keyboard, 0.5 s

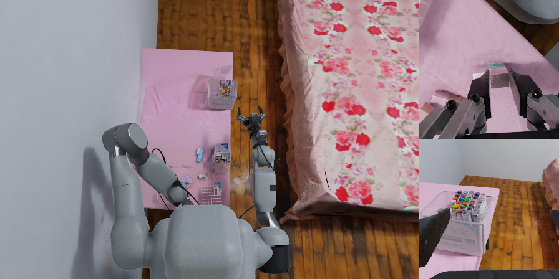R 219 1188 607, -12 25 96, 99 0 13, 100. L -123 1401 151, 0 100 0, -74 0 -67, 19. Camera 1448, 1 94 34, 100 -2 0

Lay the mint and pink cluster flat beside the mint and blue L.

L> d10 r38 w55 k3 q4 l4 x12
